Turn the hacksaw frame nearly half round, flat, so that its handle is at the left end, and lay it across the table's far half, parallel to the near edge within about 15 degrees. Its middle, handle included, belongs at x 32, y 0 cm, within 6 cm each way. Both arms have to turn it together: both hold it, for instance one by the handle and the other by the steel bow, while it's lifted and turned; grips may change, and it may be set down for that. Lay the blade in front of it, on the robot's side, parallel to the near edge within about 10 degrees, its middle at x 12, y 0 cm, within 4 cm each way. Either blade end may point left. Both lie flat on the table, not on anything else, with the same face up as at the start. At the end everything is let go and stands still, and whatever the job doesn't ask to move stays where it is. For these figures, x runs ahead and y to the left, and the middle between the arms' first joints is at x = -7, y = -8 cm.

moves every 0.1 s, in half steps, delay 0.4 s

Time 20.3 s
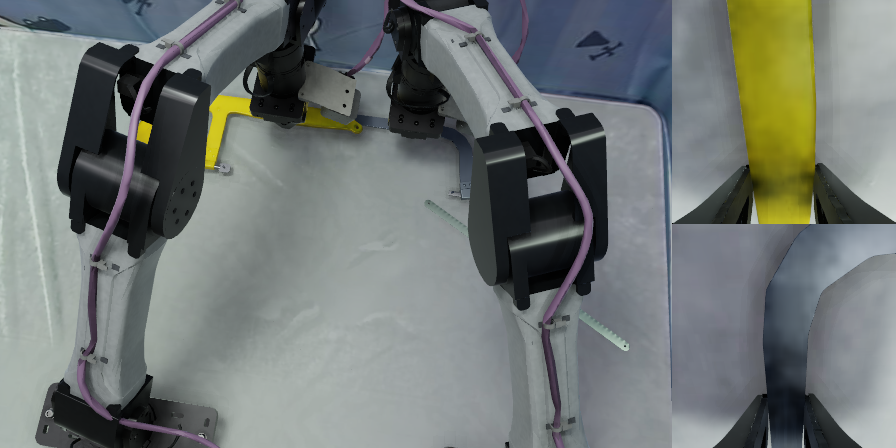C574 R525701343500600498486498401017 L481699347500600499484499401029

R496494505
R496494505
R496494505502500501534 L499502502500498500529
R496494505502500501534 L499502502501498503529
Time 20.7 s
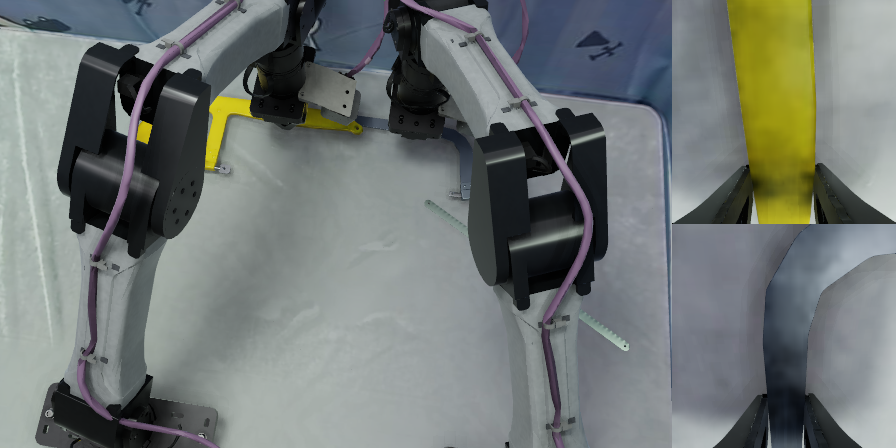C574 R525700343500600498485498401017 L481699347501600498484499401029

R498496505502500501523 L497502501501502503521
R508500506 L496502498
R512500508 L496502498499506502500
R512502508 L496500498498506504500
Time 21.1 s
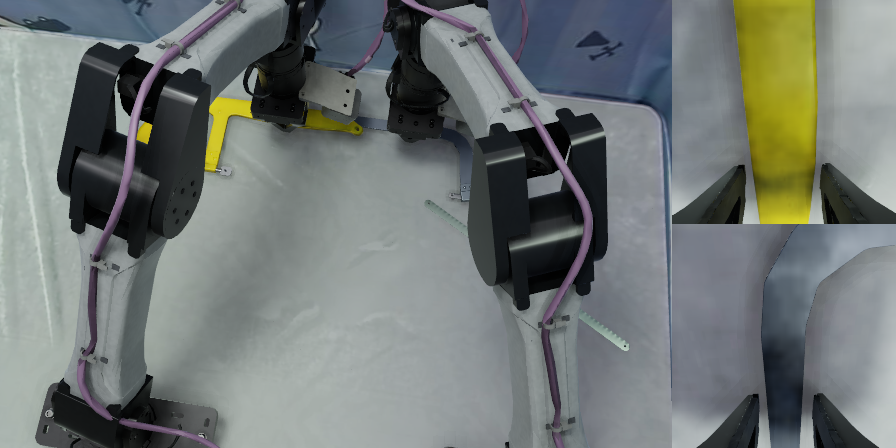C574 R523700342498600497486497401049 L481699347502600499487499401057

R508502506 L496500498
R508480506 L496482498
R508458506 L496466498
R517428492503494497500 L484432497
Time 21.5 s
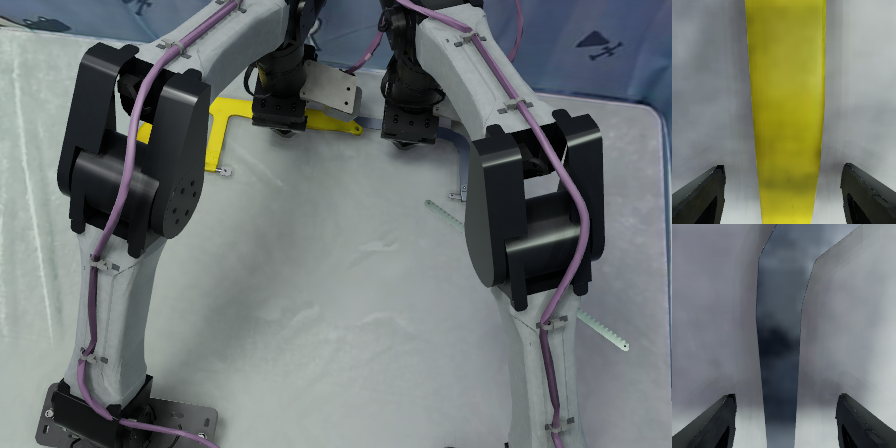C574 R523700342498600497487497401049 L481699347502600499487499401057

R530410474502488496500 L470402493
R544426447500454496500 L423410480
R554442435502420496500 L384422469
R560466426503394499500 L349442464
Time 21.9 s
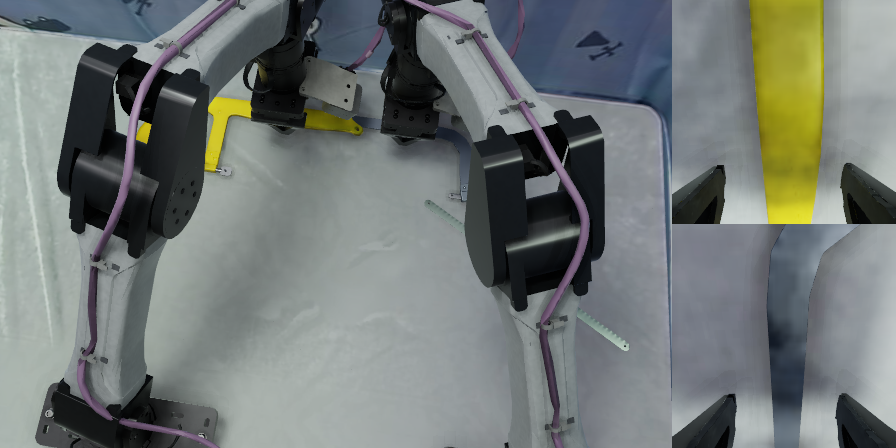C574 R523695343498600498487498401049 L481695348501600499485499401057

R556486435506378501500 L342460461
R552492444510370502500 L353472466
R549490450512366503500 L363474468503506499500
R548486454514364504500 L367472472505508498500
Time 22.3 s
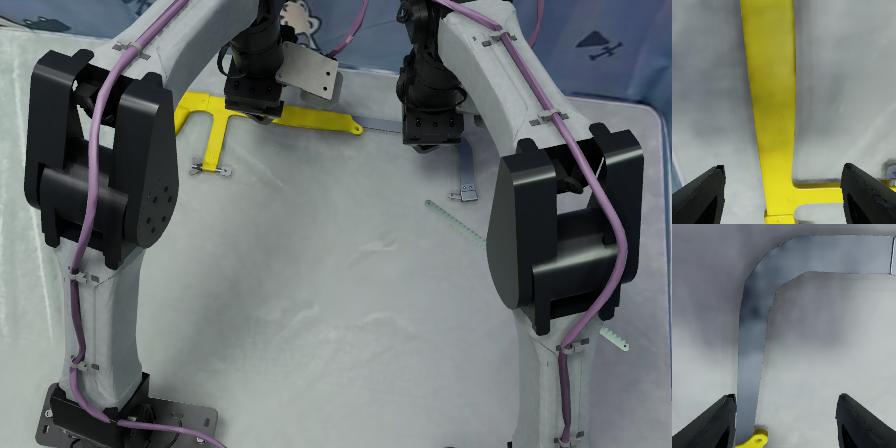C574 R529689333499600495514495401050 L468685345501600498486498401057

R550486453515362505500 L367470472507508499500
R551488451514362504500 L394472476507508499500
R551492451514362504500 L423478480504510500500
R549494450514362504500 L462484487504510500500
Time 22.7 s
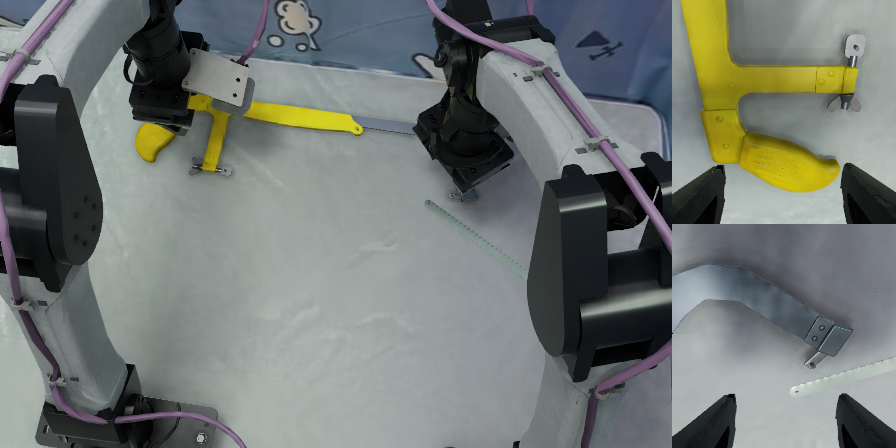C574 R537690321500600492567494426050 L444683339501600496489496401057

R548496447512360503500 L487488490503508499500
R549494445512360503500 L496488489
R548494447512360503500 L497488492
R546496448512364503494 L497488492
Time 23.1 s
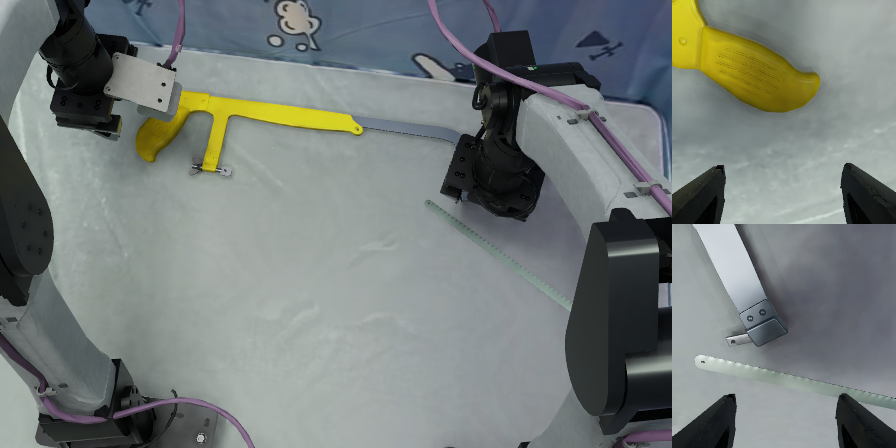C574 R547691308500600493599499487050 L428681337501600498487498401057

R543498449510370502494 L497488492
R534498460510396502500 L499488493
R528498469508420502500 L500492496
R516498485508448502500
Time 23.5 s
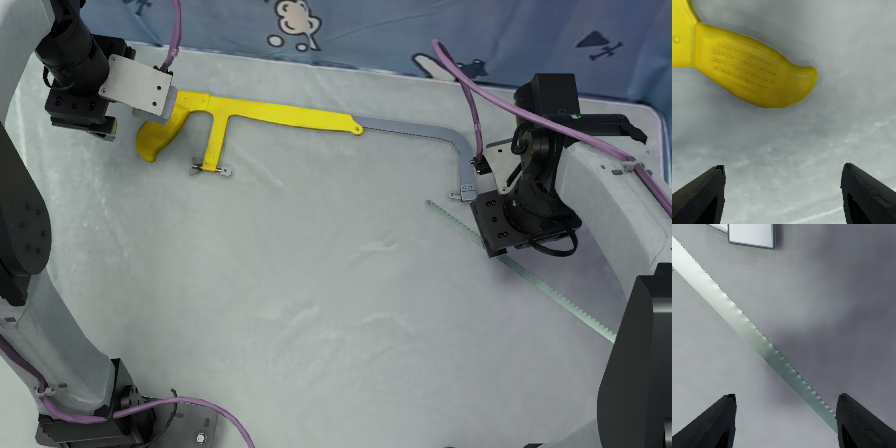C574 R554691298501600495591502541048 L428681337501600498485498401057

R505498494508468502500
R501498498505482502500
R498498499505488502500
R498496499505492502500
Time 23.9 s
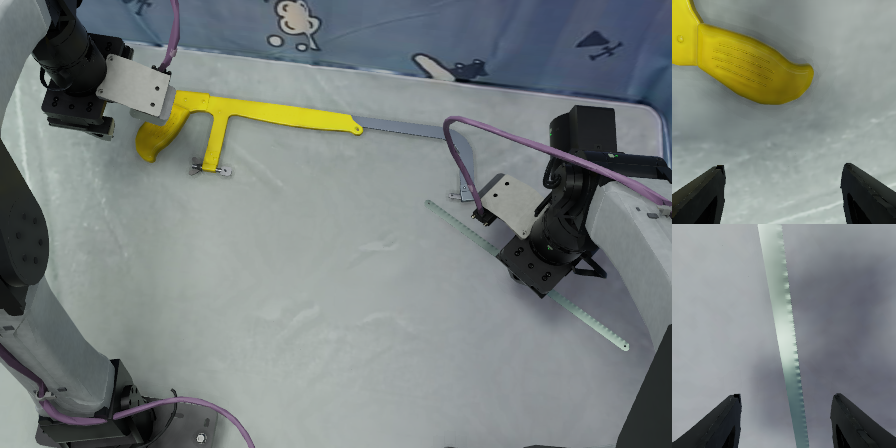C574 R559691292501600497566502576044 L428679336501600500485500401057

R498496499505494502500
R499496497505498502500
hold
R496500500
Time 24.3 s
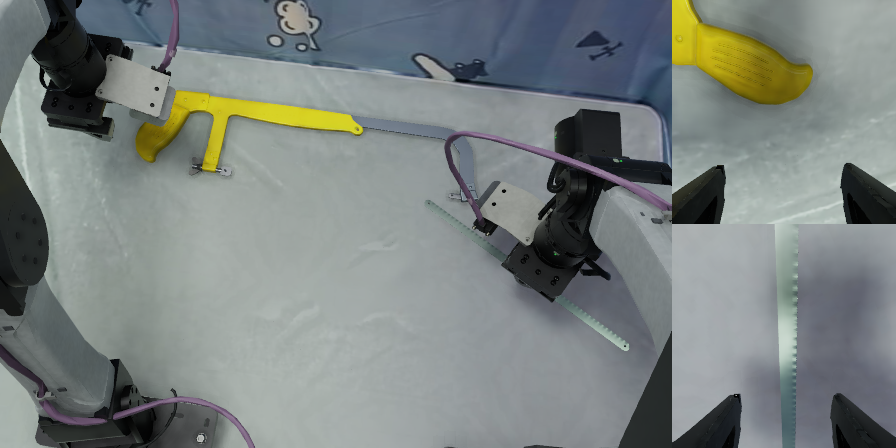C574 R559691292502600497561501579044 L428679336501600499485500401057

R496502500
R496502500
hold
hold
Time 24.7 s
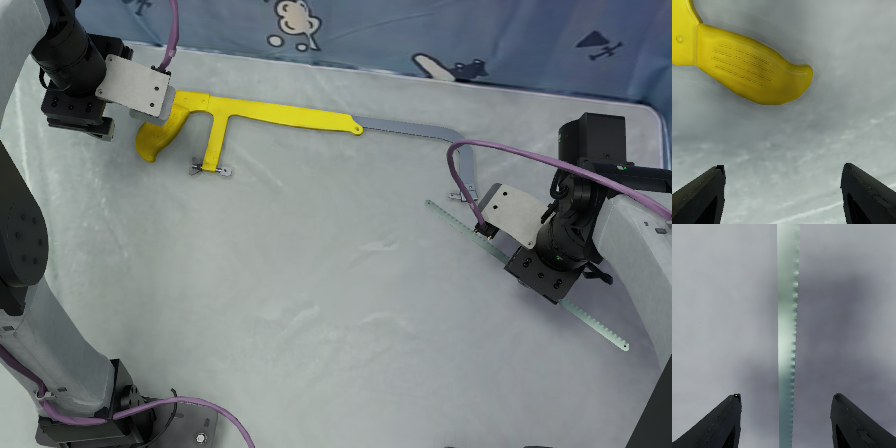C574 R560690292502600500560499580044 L428679336501600499485500401057

hold
hold
R500516504
R500530509498504499500
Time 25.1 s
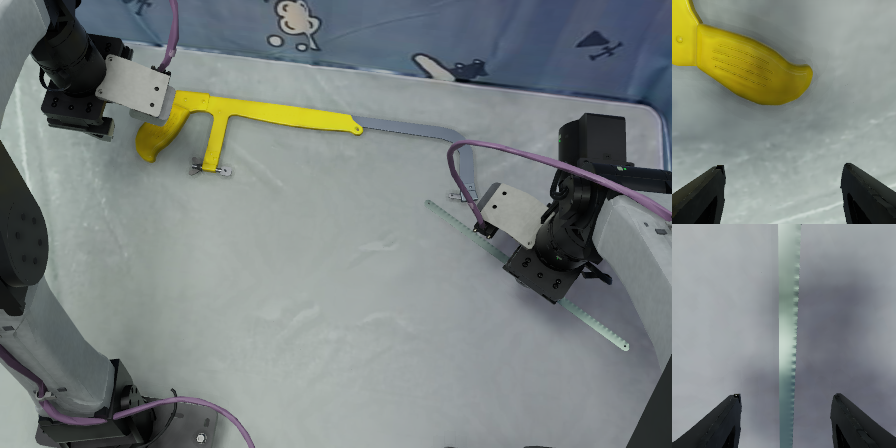C574 R559690292501600500560500580044 L428679336501600499485500401057

R500544509
R499552506
R499546502
R501536503
R501530503
